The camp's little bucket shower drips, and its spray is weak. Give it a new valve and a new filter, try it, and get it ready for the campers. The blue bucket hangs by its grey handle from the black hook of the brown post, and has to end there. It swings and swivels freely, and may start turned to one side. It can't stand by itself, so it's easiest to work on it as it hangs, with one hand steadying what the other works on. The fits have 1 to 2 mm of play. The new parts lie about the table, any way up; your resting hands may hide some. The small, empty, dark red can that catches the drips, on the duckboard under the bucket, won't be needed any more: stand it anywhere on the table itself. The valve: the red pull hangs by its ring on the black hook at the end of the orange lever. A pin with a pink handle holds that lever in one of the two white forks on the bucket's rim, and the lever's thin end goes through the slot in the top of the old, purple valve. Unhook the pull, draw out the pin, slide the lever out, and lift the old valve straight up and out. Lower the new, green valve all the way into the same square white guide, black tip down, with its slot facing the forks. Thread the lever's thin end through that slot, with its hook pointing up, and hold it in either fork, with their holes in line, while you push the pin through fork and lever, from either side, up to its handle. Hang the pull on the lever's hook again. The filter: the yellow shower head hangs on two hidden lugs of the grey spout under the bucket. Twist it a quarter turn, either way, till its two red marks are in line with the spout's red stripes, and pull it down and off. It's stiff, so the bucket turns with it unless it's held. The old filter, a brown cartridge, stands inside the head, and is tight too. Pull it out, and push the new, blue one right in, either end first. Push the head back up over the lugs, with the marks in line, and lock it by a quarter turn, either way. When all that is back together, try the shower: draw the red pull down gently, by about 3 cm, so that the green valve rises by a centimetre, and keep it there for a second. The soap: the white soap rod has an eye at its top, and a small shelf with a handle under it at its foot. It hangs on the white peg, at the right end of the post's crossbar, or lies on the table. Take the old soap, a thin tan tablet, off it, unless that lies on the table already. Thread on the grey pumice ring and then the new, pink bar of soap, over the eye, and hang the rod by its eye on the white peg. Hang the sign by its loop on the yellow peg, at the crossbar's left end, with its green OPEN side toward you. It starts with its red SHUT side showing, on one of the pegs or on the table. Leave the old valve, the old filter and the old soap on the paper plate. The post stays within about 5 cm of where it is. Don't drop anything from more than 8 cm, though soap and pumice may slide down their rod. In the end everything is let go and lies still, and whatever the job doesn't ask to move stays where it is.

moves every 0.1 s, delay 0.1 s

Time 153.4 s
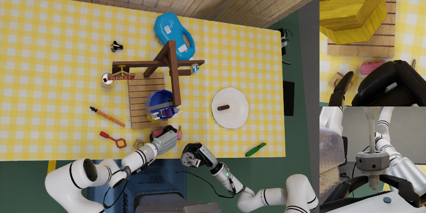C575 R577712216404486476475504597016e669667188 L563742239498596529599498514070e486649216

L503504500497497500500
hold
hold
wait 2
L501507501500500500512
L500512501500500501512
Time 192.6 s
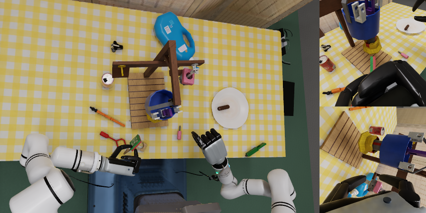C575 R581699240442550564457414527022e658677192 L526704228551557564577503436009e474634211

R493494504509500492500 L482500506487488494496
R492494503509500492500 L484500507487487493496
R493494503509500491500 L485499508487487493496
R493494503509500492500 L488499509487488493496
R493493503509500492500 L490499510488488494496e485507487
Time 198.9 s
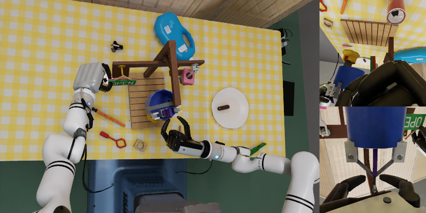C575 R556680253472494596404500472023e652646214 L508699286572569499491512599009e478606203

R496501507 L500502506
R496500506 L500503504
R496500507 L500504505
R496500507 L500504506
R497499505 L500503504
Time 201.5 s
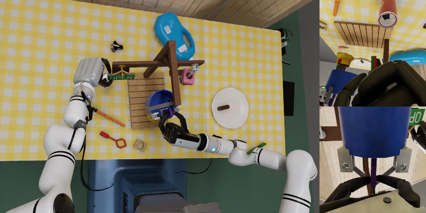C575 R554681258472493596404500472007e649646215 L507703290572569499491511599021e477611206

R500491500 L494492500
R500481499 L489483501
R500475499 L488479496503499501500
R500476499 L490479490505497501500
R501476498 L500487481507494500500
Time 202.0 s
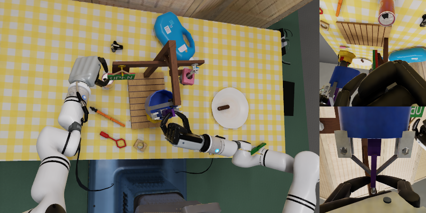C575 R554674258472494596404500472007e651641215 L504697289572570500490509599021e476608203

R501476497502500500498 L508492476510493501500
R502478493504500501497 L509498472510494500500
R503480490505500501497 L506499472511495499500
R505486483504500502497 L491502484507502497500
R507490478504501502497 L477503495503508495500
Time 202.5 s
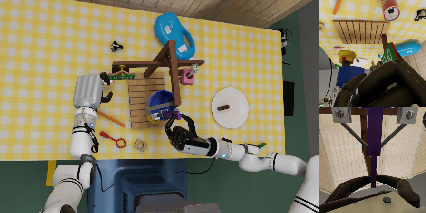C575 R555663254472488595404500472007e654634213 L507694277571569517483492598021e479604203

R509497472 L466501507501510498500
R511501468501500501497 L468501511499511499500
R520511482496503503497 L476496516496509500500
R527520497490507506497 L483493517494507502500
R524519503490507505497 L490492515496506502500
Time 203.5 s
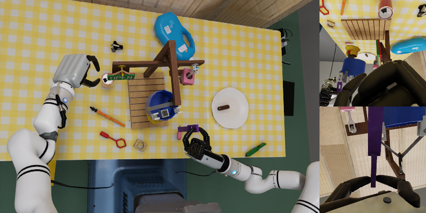C575 R575674246489505599402483490007e666645203 L498686288574567499496507600022e477602200

R525519505491506504497 L515483509495495504500
R525518505491507505497 L507491505498499503500
R527521505489508506497
R524519505491507504497 L497502500
R525518505491507504497
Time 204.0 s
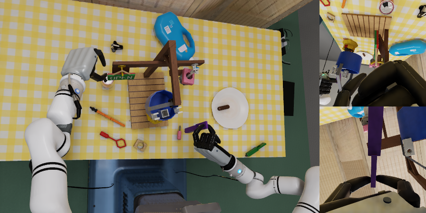C575 R587682249499521598403475504007e670649198 L502682291572569498492512599022e482597199

R528520505489508506497
R525519505491507505497
R524519505491507504497
R527521505489507505497
R525518505491507504497
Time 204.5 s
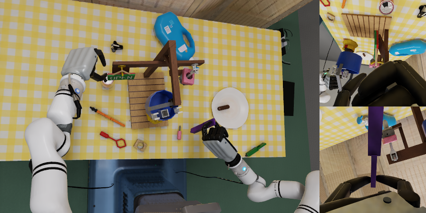C575 R600693252508541591408468522007e672651194 L502682291572569498492512599022e482597199

R526518505492507504497
R528521505489508505497
R526519505491507504497
R525518504491507504497
R528520505490508505497
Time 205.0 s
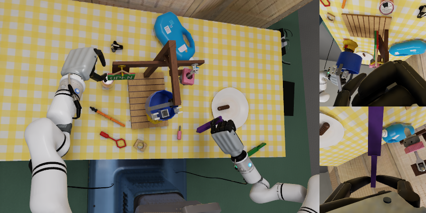C575 R612702254514556582414466538007e675651190 L502682291572569498492512599022e482597199

R526518504491507504497
R526519504491506503497
R528521505489507504497
R526518505491507503497
R526518505491507504497e504496493
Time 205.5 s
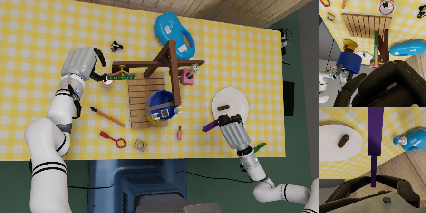C575 R624711257517570569422467553007e676649189 L502682291572569498492512599022e482597199

R528521505489508505497e504495494
R526518505491507503497
R525517505491506504497
R528520506490507505497
R526517506492507503497
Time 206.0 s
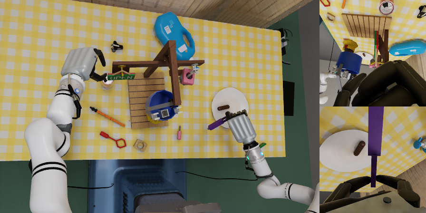C575 R636721259517583553432471567007e677647187 L502682291572569498492512599022e482597199

R525517505491506503497
R527519506489507505497
R526516506491506503497
R525517505491506503497
R527520506490507504497
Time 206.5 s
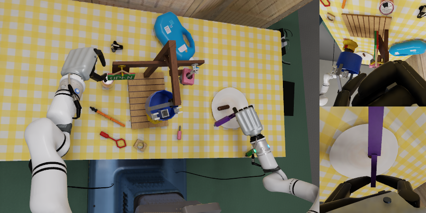C575 R648730262515592535443479579007e677644189 L502682291572569498492512599022e482597199

R526518505491507503497
R525517505491506503497
R528520505489507504497
R526517505491506503497
R525519505491506503497
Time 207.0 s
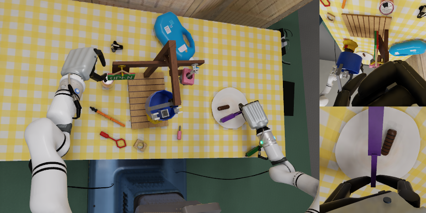C575 R661739265510598516455490589007e675643191 L502682291572569498492512599022e482597199

R523521504491505503497
R522519503492504502497
R514517502495503501497
R509516502497501500497
R504515500
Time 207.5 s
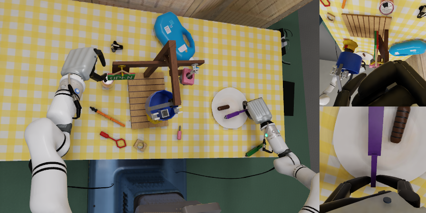C575 R671749267505600503463499593007e673647194 L502682291572569498492512599022e482597199

R504511500499500499497
R501509499
R501509499
R502509499
R502508498
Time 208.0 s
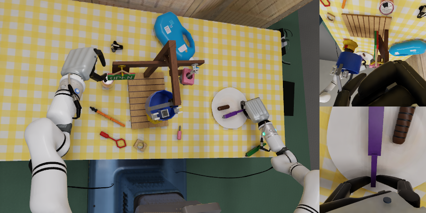C575 R671753268505600502463500593007e672651195 L502682291572569498492512599022e482597199

R501508498
R500508499
R501505499
R501502498
R501501498
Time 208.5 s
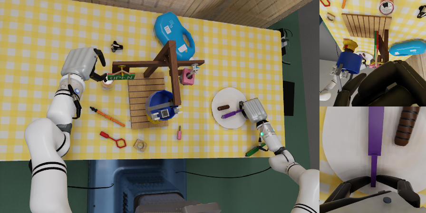C575 R671755268505600502463500593007e671655195 L502682291572569498492512599022e482597199

R501501499
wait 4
R501500499499500500528
R501500499500500500528
R500500500500500500515
R500500500500500500505
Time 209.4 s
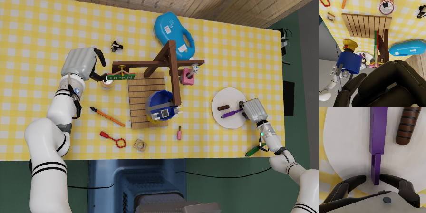C575 R671755268505600502463500593023e671653195 L502682291572569498492512599022e482597199

hold
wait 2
R501485499
R501471499
R513470496505500499500
R523480488509499497500
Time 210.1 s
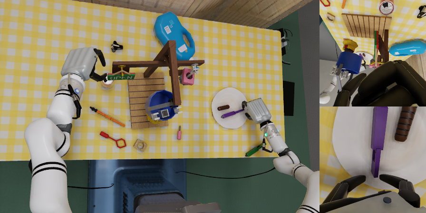C575 R673748267506600503463499593023e673649194 L502682291572569498492512599022e482597199

R523490483507500497500
R519495479505499497500
R519499474503497496500
R522504468501497495500
R512502482501499497500
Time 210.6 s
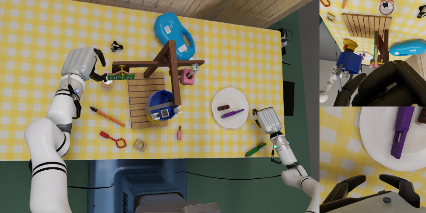C575 R684745257512599513460493591023e678649185 L502682291572569498492512599022e482597199

R510502481500499498500
R512502474500497497500
R519505465499497496500
R511503479
R509503480500499497500
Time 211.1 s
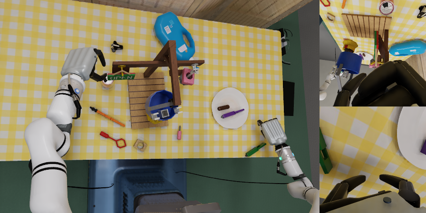C575 R691746245516598513457495590024e680650179 L502682291572569498492512599022e482597199

R512503474500497497500
R516506468498498497500
R510503480499498497500
R507502485500498498500
R507502484500498498500
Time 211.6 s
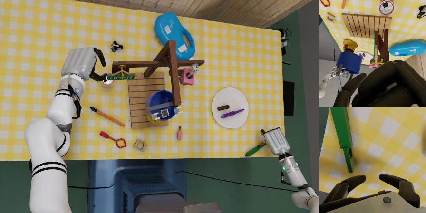C575 R697747234521597513454498589024e681652173 L502682291572569498492512599022e482597199

R507503483
R505502487499499499500
R505502490
R504502492500499499500
R503502492
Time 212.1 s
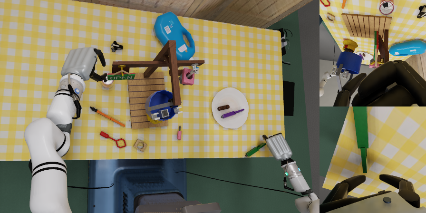C575 R700748228523597513452500588024e681655170 L502682291572569498492512599022e482597199

R502502492500499499500
R502501492
R502501493
R502501496
R500501498
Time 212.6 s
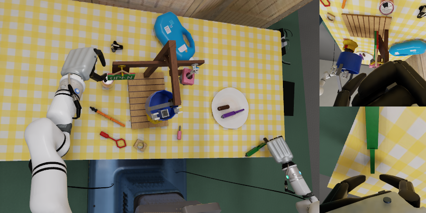C575 R702749224524596513451500587024e681657168 L502682291572569498492512599022e482597199

hold
hold
R500508499499500499500
R501513500
R502514500
R501508500
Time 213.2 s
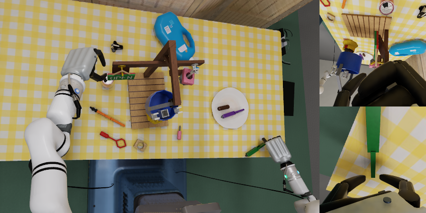C575 R702752224525596512451501587024e680659167 L502682291572569498492512599022e482597199

R501507499
R501507500
R500508500
R500508500
R501508499
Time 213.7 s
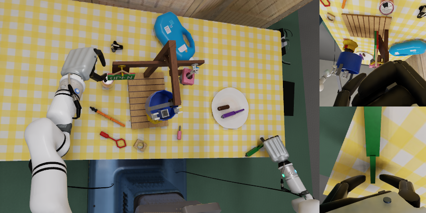C575 R703756225525596512451501587024e678665166 L502682291572569498492512599022e482597199

R501507499
R500504500
hold
hold
hold
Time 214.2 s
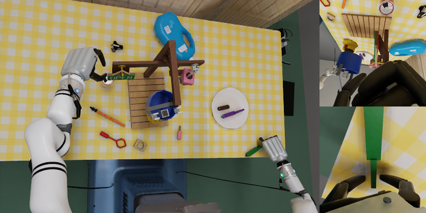C575 R703758225525596512451502587024e676669165 L502682291572569498492512599022e482597199

R500500500500500500473
R500500500500500500473
R500500500500500500493
hold
hold
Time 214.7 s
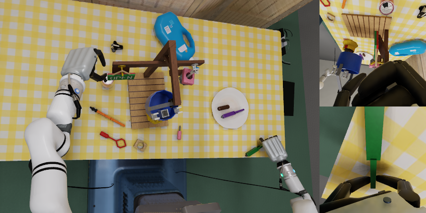C575 R703758225525596512451502587007e677667165 L502682291572569498492512599022e482597199

hold
R497485500501499500497
R494470501502498499497
R479462506508496498497
R463465508513494496497
R452469507514492497497
R453469507515492497497
